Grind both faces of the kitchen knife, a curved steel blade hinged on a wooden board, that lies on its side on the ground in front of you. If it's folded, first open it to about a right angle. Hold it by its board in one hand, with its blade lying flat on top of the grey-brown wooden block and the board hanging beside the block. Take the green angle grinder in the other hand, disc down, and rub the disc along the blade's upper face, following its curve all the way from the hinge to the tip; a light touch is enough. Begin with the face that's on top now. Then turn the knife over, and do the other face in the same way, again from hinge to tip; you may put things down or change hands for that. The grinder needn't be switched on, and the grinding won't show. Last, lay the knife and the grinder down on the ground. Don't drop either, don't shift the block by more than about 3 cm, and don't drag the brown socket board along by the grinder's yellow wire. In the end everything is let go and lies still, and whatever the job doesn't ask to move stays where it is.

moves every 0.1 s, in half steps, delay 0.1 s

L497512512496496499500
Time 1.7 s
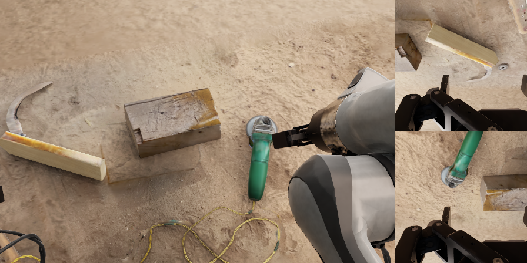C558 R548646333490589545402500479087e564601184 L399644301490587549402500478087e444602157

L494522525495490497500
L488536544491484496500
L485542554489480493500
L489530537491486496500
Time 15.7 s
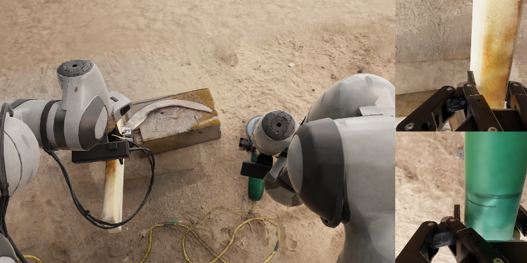C558 R547735372507594532403499523066e551587287 L441712352502600492401501488031e428584256

R504418499 L500508502
R498402508 L500504502
R495412505
R493418503
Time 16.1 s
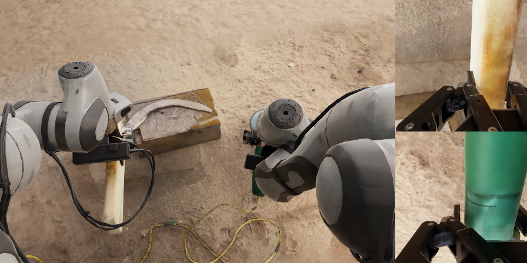C558 R548722371507595531403500523066e555581275 L441713352502600492401501488031e428584257

R495414505502496500490
R494408507
R494438507
R482444514500486498490
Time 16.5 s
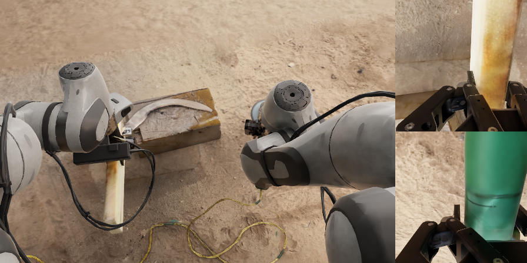C558 R547708370506595531402500521066e552576262 L441713353502600492401501488031e428584257

R469440519499472498490
R468438521500478498490
R466450521502476499490
R467476519499468496490
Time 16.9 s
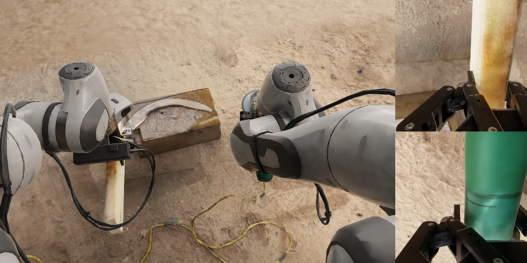C558 R542700372504595530400502506066e551575257 L441713353502600492401501488031e428584257

R457478527496464499490
R453466534499464498490
R456468529499462498490
R457474525499462498490
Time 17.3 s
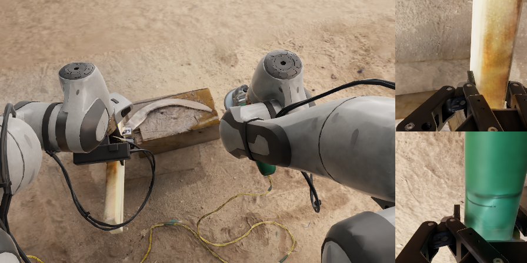C558 R535698375499597526402505479066e550576260 L441713353502600492401501488031e428584257

R455474526496464499490
R454470530497464497490
R454470528497464497490
R455472526499464498490
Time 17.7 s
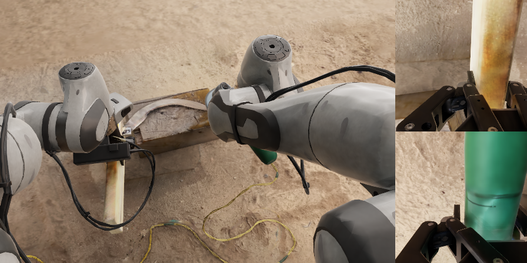C558 R526696378495598521412506453066e549577263 L441713353502600492401501488031e428584257

R455472526499464498490
R455472526497464497490
R453472526497462497490
R452470528496462499490
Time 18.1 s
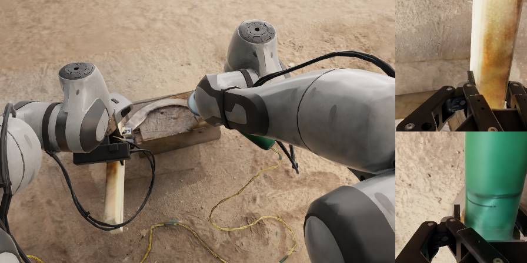C558 R518694382493599516428506431066e548578268 L441713353502600492401501488031e428584257

R453470526496464499490
R453470524497464497490
R449474525497464497490
R448478523497464497490
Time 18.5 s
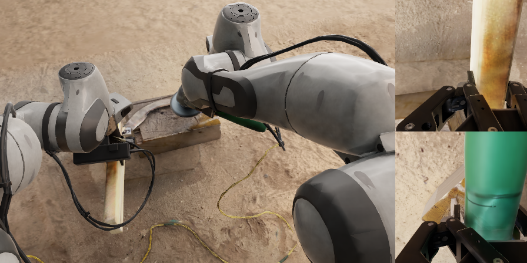C558 R509692385492599509450504413066e547581274 L440713353502600492401501488031e428584257

R444484522497464497490
R440484521497464495490
R437490514497466495490
R443492514499472498490
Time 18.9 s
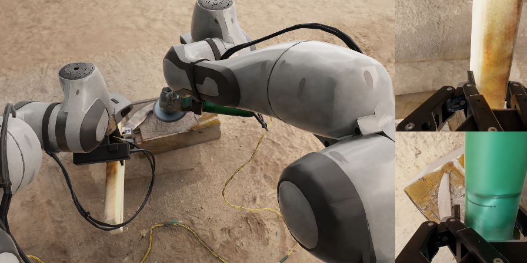C558 R498693388493600503475501403066e544584281 L440713353502600492401501488031e428584257

R457492510500480500490
R478486507500490500490
R478484507500490498490
R476484507500488498490
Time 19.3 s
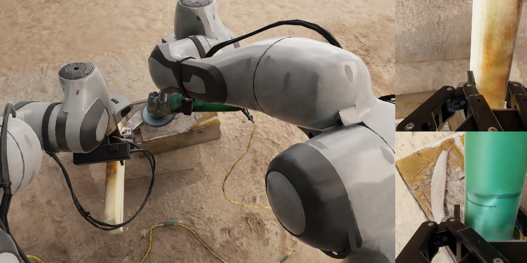C558 R491694389494600501487500401066e542587285 L440713353502600492401501488031e428584257

R470488507500490500490
R475488509500492500490
R482486508500492500490
R482484506502492499490
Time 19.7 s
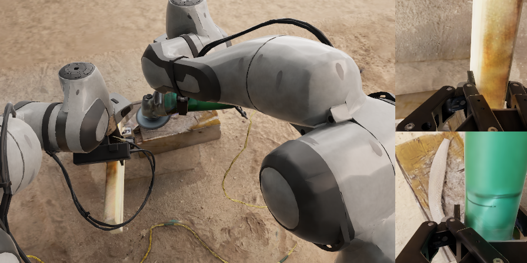C558 R487695389495600499495498400066e541589288 L440713353502600492401501488031e428584257

R478484505502492500490
R480486506502492500490
R486486507
R492484506
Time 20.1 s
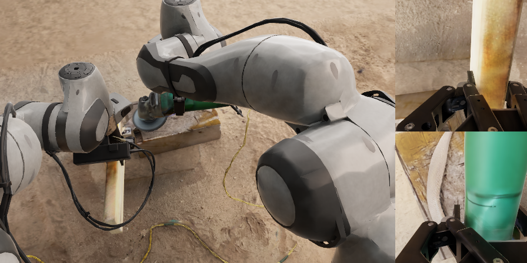C558 R485696389495600498500498400066e540590289 L440713353502600492401501488031e428584257

R493480504
R493480504
R495480503
R495482503
R496486501
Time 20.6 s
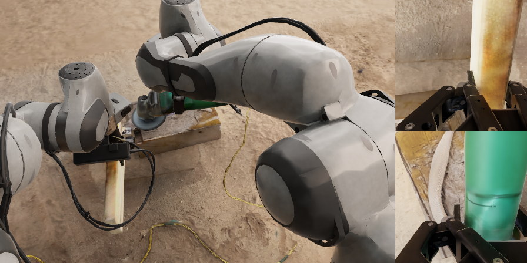C558 R484695390495600499500499400066e540590289 L440713353502600492401501488031e428584257

R498494501
hold
hold
hold
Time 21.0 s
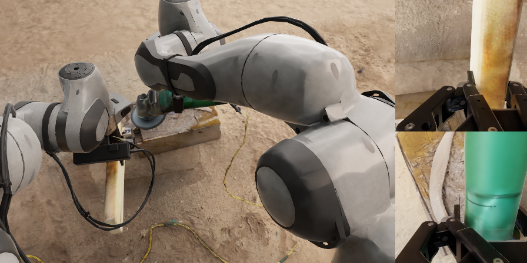C558 R484694390495600499500499400066e540590289 L440713353502600492401501488031e428584257

hold
hold
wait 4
R497514497
R495526495500500498490
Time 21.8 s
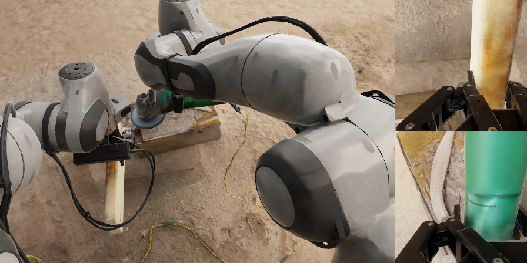C558 R484694390495600499500499400066e540590289 L440713353502600492401501488031e428584257

R493536494
R495534495
R499524498501500494490
R500518498500500490490
